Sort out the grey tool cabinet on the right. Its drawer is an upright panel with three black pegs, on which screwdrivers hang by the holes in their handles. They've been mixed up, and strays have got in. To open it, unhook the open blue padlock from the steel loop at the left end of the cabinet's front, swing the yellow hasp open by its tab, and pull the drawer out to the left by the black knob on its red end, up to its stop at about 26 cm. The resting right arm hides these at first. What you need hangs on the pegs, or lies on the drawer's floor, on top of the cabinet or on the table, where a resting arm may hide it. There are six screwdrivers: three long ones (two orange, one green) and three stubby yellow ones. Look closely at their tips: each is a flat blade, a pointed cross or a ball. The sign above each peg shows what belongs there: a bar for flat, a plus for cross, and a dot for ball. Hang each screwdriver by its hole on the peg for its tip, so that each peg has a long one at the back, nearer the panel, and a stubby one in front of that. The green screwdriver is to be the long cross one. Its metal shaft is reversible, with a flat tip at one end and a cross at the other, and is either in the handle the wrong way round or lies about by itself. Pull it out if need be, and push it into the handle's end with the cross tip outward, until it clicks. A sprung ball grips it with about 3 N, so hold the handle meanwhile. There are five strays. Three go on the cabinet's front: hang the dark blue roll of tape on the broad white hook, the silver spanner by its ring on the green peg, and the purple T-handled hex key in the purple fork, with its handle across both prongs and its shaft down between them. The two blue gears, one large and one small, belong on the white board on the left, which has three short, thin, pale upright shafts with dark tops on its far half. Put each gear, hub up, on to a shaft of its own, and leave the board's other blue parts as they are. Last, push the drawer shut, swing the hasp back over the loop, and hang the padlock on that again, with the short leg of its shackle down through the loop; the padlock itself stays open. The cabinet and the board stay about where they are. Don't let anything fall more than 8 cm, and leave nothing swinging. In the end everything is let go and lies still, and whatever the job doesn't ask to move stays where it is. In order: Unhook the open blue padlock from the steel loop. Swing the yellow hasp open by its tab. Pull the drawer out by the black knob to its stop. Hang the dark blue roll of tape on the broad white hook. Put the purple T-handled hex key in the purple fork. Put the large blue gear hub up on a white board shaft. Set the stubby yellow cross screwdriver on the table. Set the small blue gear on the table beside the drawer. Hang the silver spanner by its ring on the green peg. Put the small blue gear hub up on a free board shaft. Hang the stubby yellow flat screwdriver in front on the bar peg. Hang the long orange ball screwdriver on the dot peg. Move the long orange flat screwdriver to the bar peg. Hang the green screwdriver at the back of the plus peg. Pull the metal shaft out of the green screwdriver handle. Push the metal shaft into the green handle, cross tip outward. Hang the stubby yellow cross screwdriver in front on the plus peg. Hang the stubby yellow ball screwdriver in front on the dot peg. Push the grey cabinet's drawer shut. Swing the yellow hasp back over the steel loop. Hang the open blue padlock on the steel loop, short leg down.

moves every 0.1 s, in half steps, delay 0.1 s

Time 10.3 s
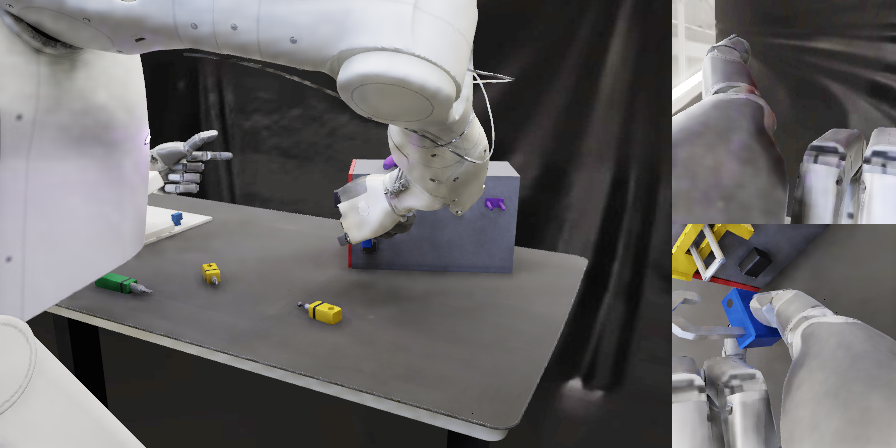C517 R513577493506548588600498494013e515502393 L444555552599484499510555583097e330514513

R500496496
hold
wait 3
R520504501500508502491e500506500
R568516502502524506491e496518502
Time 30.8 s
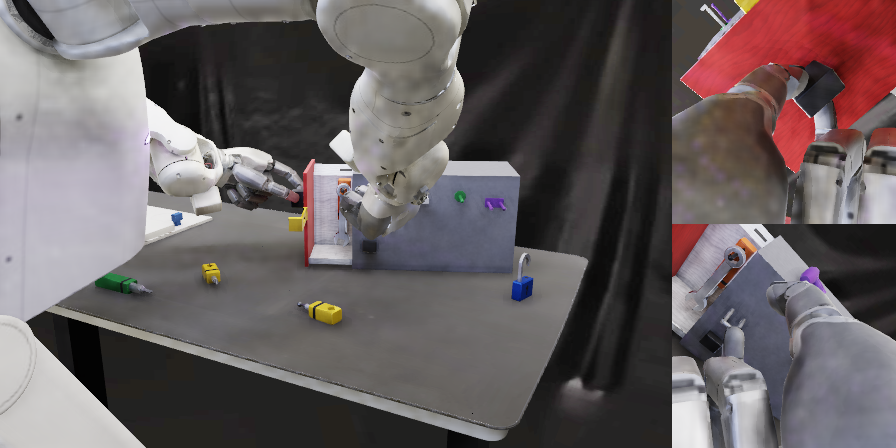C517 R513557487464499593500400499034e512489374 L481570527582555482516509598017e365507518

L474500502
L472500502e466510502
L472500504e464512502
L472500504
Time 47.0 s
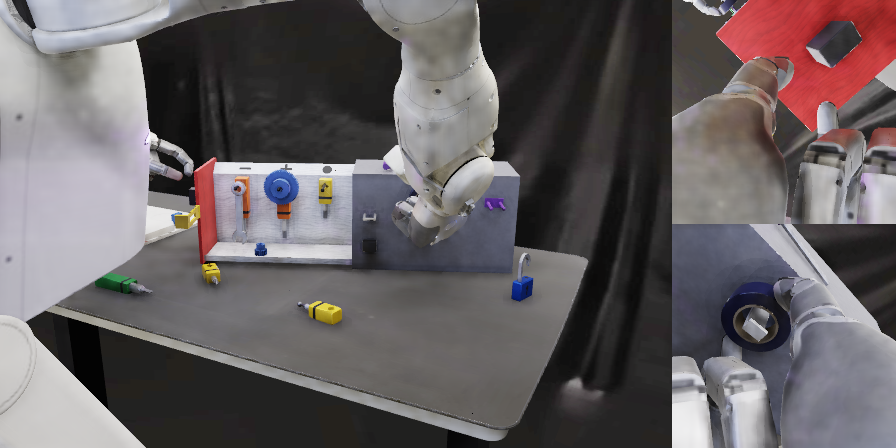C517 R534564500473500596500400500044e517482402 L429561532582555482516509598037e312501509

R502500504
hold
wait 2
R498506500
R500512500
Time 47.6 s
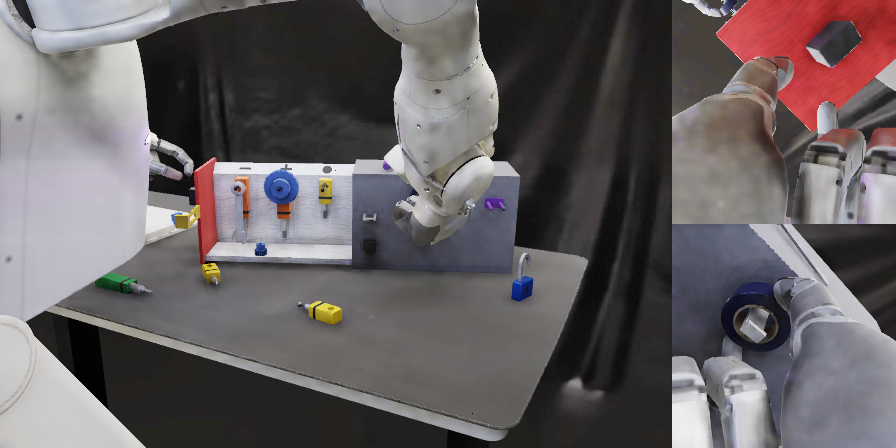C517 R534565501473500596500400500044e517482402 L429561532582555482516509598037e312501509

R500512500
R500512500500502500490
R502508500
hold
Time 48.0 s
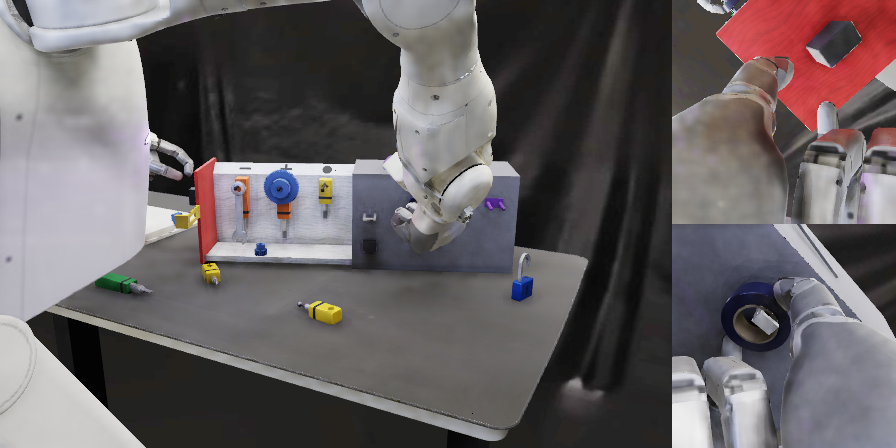C517 R534567501474500597500400500044e517483404 L429561532582555482516509598037e312501509

R500500500500500500516
R500500500500500500516
R500500500500500500513
hold
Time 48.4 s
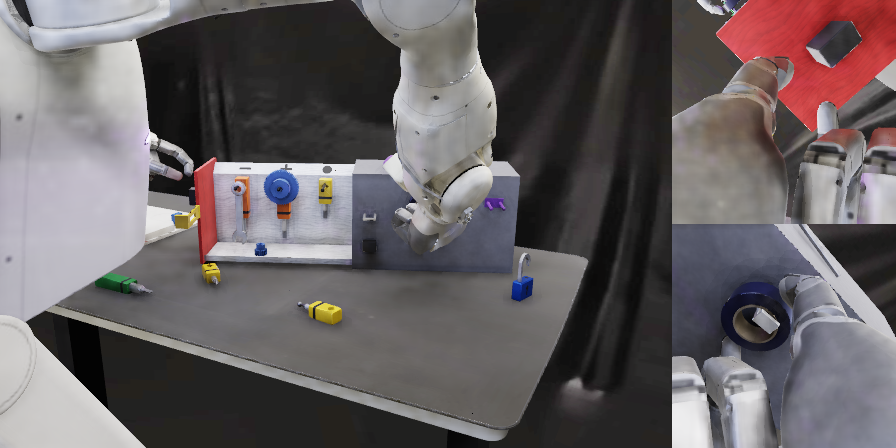C517 R534567501474500597500400500054e517483404 L429561532582555482516509598037e312501509

hold
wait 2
R499498490
R497498478
R500494472
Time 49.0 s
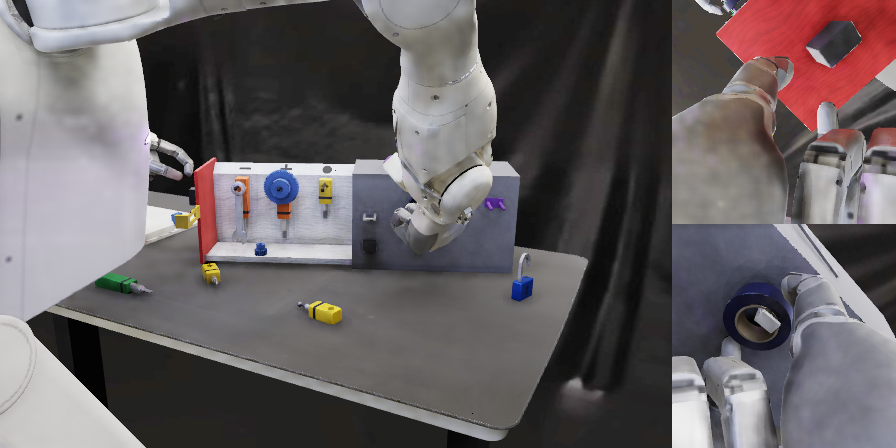C517 R534567499474500597500400500054e517483402 L429561532582555482516509598037e312501509

R500490474
R501494482
R499494480
R498490476
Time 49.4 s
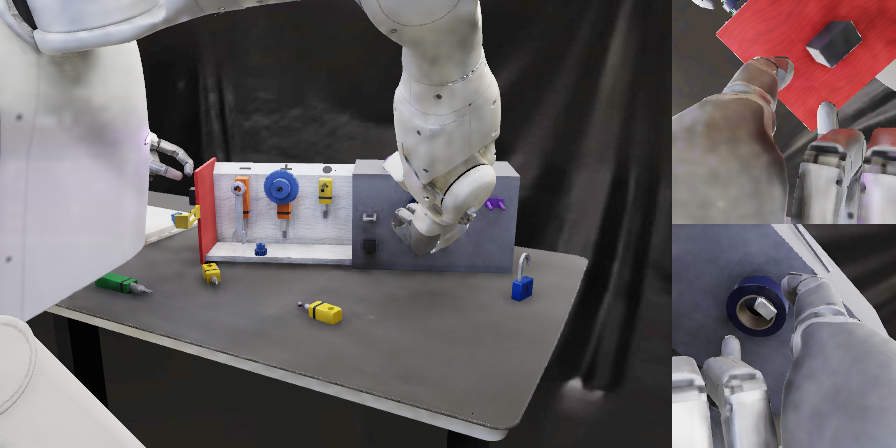C517 R534565494474500597500400500054e517482396 L429561532582555482516509598037e312501509

R499492480
R521474481500500500475
R542454477500500500475
R550448475500502500490
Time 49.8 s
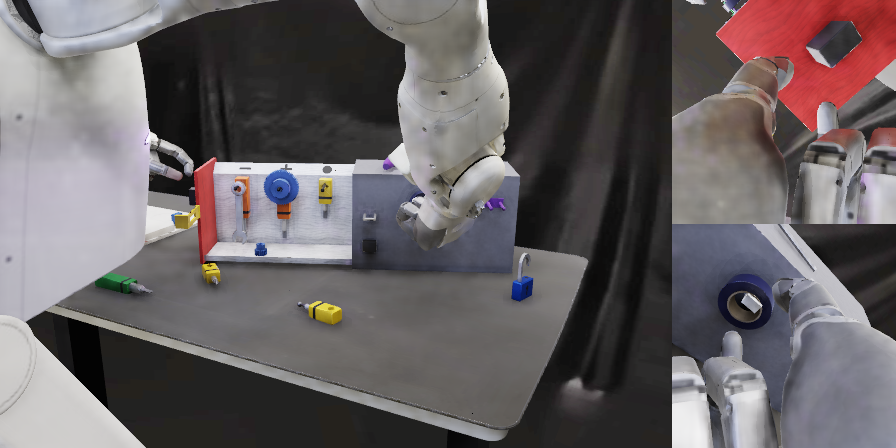C517 R538559489474500596500400500030e516482388 L429561532582555482516509598037e312501509

R548446477
R548448477
R548448475
R548448475
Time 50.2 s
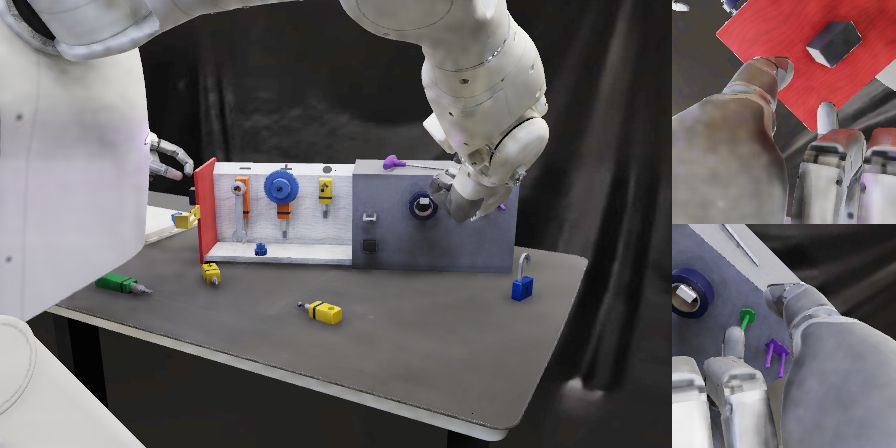C517 R548548484474500597500400500030e514484379 L429561532582555482516509598037e312501509

R548448477
R527470486
R506494496
hold
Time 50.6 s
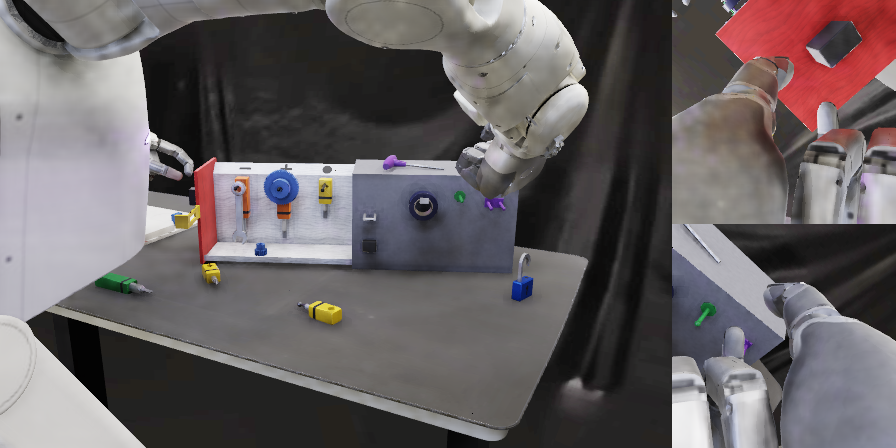C517 R554541481475500597500400500030e513485375 L429561532582555482516509598037e312501509

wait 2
R498500504498496496500e502494506
R489500515489490487500e507478518
R478500531479484477500e510460535
R471500544474476466500e511446553
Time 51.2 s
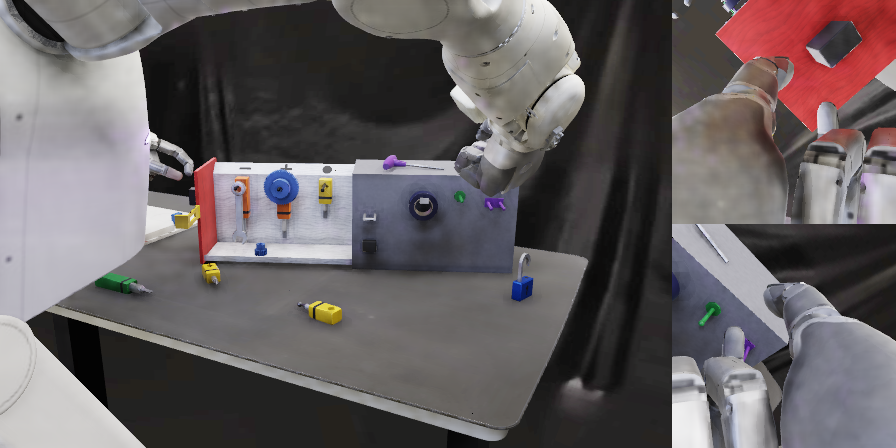C517 R552541485468510594491401508030e514480380 L429561532582555482516509598037e312501509

R463502552469470456500e508434569
R456504555465464448500e501428582
R454506557464460444500e492426594
R448506561466456440500e481428601
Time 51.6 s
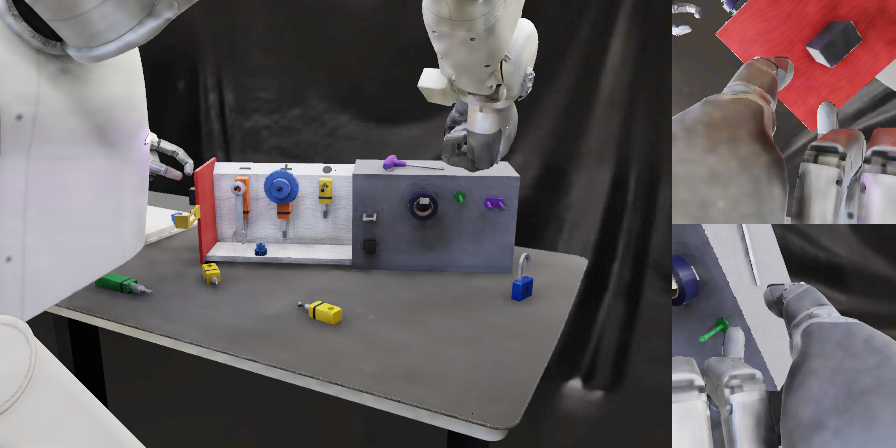C517 R543542497457548576451416524030e513466396 L429561532582555482516509598037e312501509

R444506560470454438500e471432602
R444506558474454440500e461442600
R442506554477454446500e456450595
R445508547481458453500e455462583
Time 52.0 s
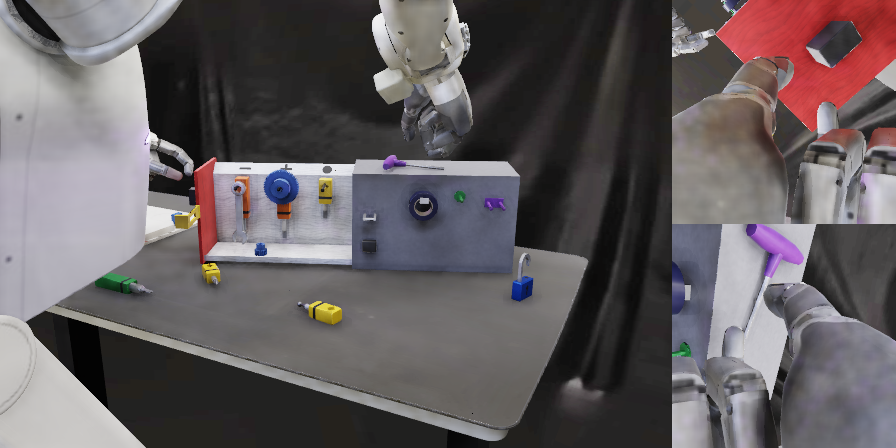C517 R530543509463579549413452513030e507454416 L429561532582555482516509598037e312501509

R451508539485464461500e457472569
R460506529490472471500e465482550
R477504517495482484500e478490529
R492502505498494494500e493496510
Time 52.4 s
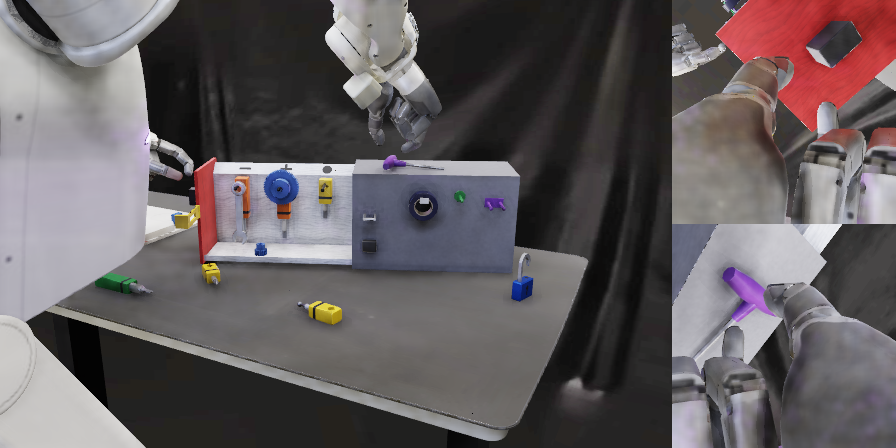C517 R522545515473590536404472497030e500449428 L429561532582555482516509598037e312501509

hold
hold
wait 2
R500508502500502500500
R500518504500504502500
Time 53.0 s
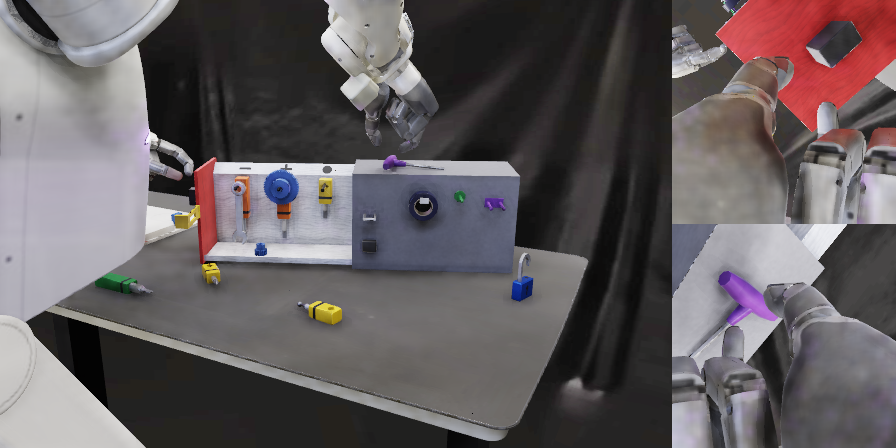C517 R522545515474590535404473497030e499449429 L429561532582555482516509598037e312501509

R498524506
R498526506e482502533
R498518504e476494531
R498510502
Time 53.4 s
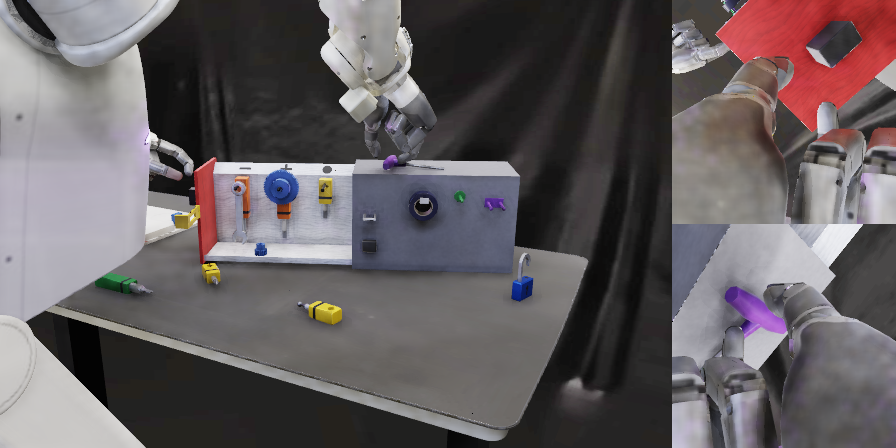C517 R522550516473590536404472498030e498450433 L429561532582555482516509598037e312501509

R498510502
R498508502
R498504502
R500504502500500500488e485496515
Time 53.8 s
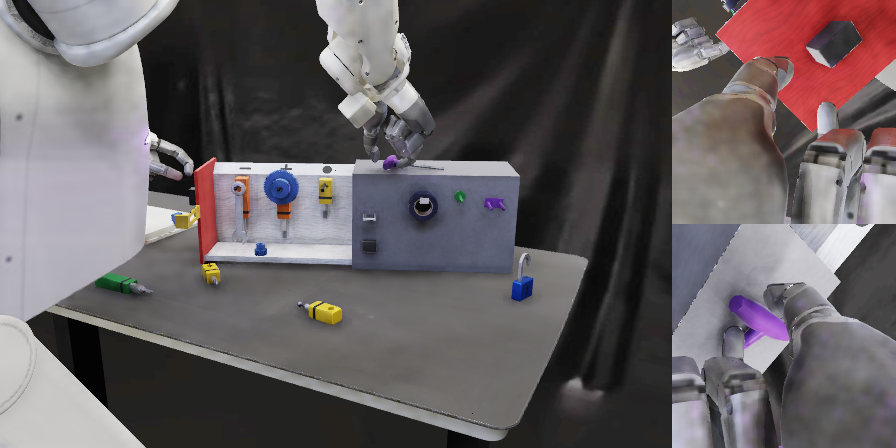C517 R522552516474590535404472498030e496450436 L429561532582555482516509598037e312501509

R500506502500500500488e485494517
hold
hold
R500500500500500500482
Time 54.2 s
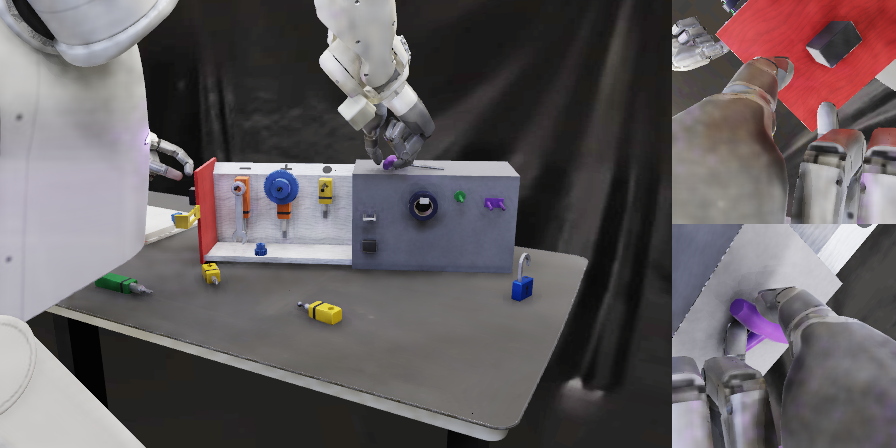C517 R522553517474590535404472498019e495450437 L429561532582555482516509598037e312501509

R500500500500500500482
R500500500500500500490
R500500500500500500490
R500500500500500500490
R500490500
R500480500
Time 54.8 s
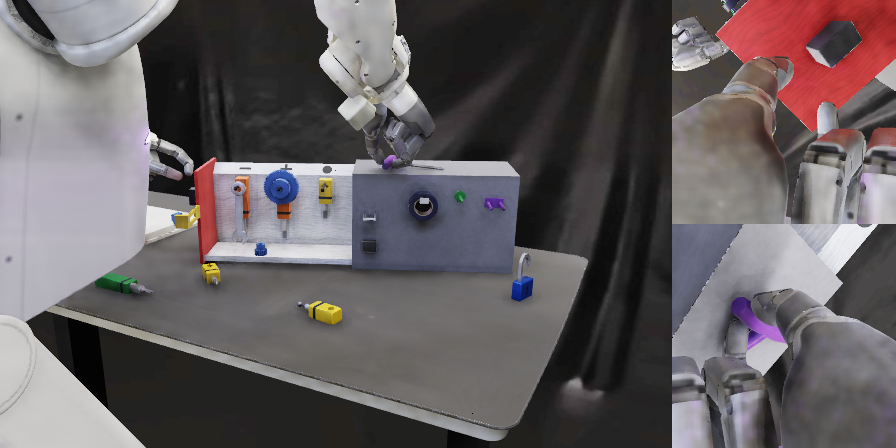C517 R522552517474590535404472498014e495449437 L429561532582555482516509598037e312501509

R500470500
R500464500
R488460475
R475460450e474448464
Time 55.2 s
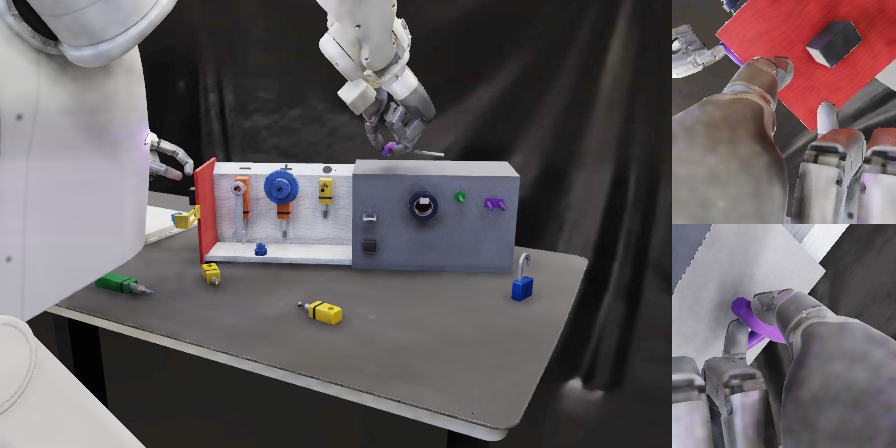C517 R520545515473590535404472498014e492444433 L429561532582555482516509598037e312501509

R474460442e471446458
R473458446
R486476471
R498494494
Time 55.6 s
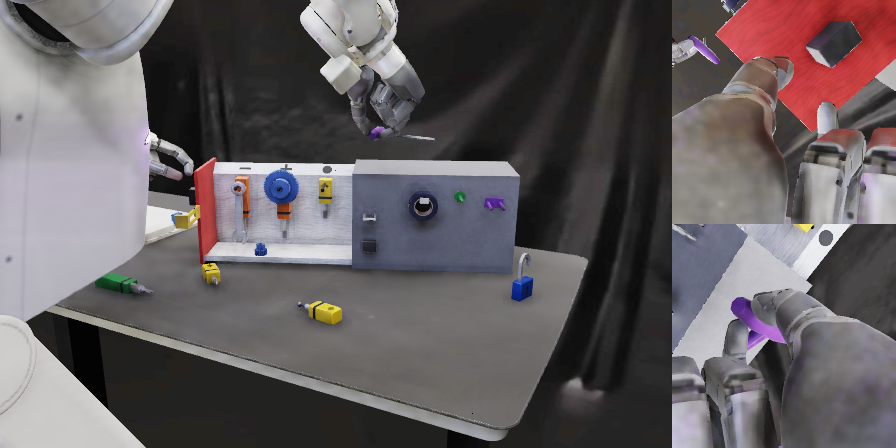C517 R515538505473590535404472498014e489436426 L429561532582555482516509598037e312501509

hold
hold
R502500500502502502490e506502496
R504502500509510513490e519510485
R506506502516522525490e538522472
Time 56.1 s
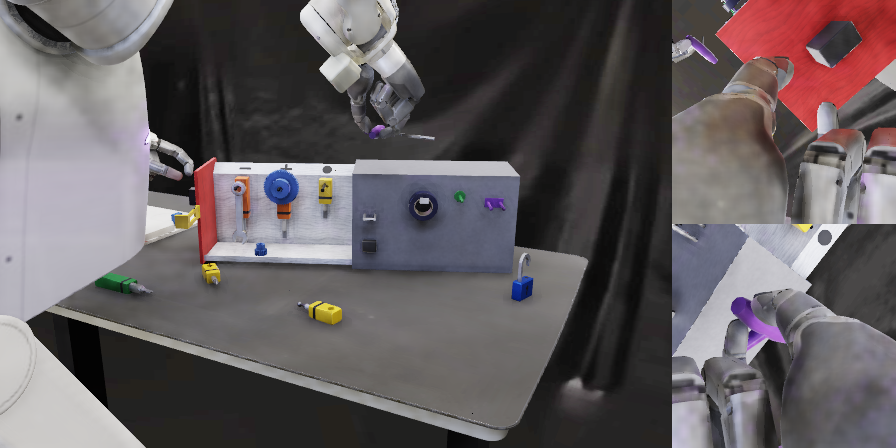C517 R515538504472588537405470500013e490436424 L429561532582555482516509598037e312501509

R512508503524532538490e553534457
R520508501531538546490e562546444
R530508498535546550490e564558434
R541512491535554554490e563570424
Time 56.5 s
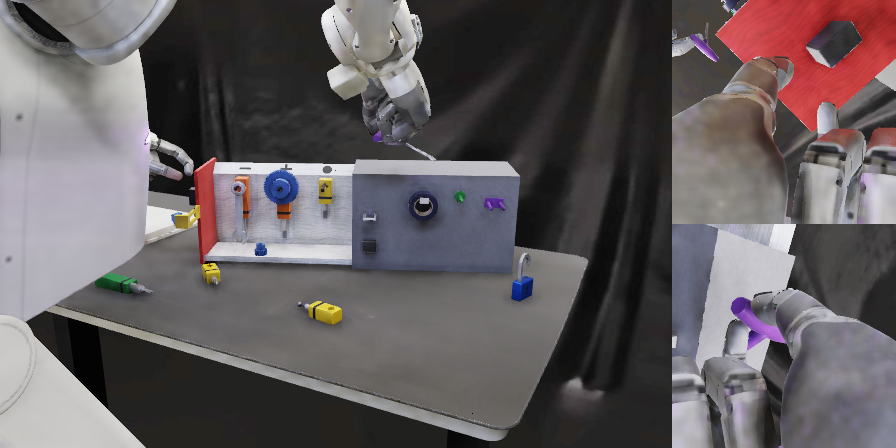C517 R520539505461564566423438515013e502446412 L429561532582555482516509598037e312501509

R553516481536560556490e557580418
R562520470534562556490e546586413
R567528458533564554490e534590412
R567534450529564550490e521590417
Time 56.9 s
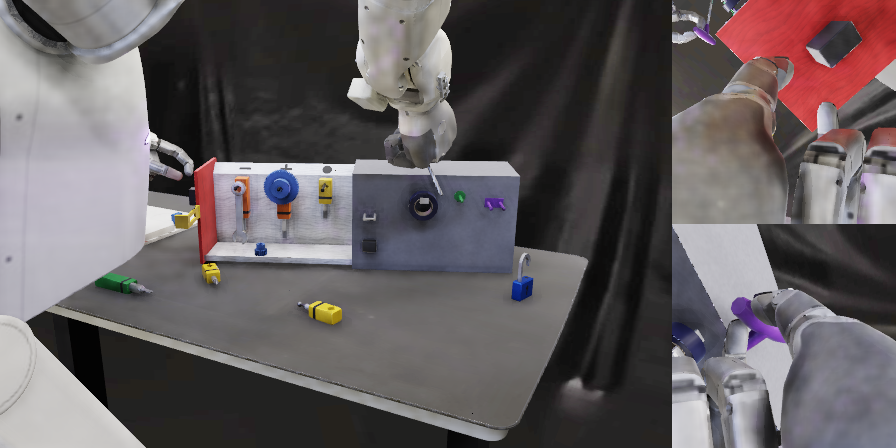C517 R532544499479529593466408521013e512463395 L429561532582555482516509598037e312501509

R564540444523558548490e509584422
R554544441521552543490e500576432
R542542447516544535490e496562446
R529532458510532525490e493548459
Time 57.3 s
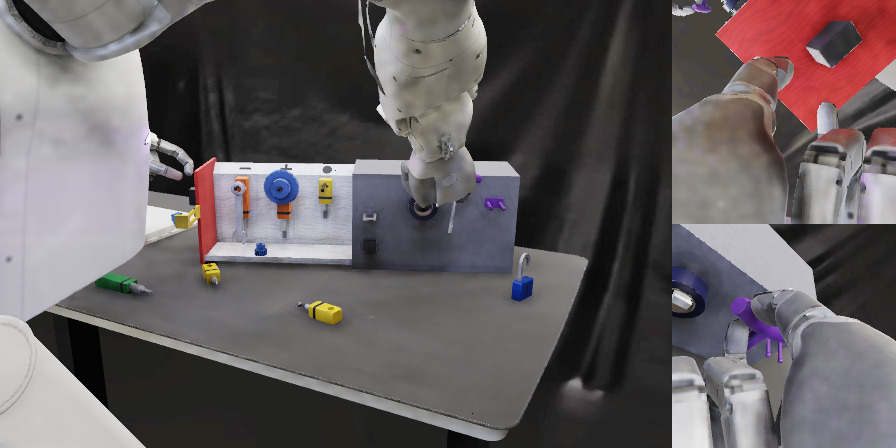C517 R544553487511513598504401513013e514478381 L429561532582555482516509598037e312501509

R516518475505518514490e496528476
R507508490502506506490e499510492
hold
hold
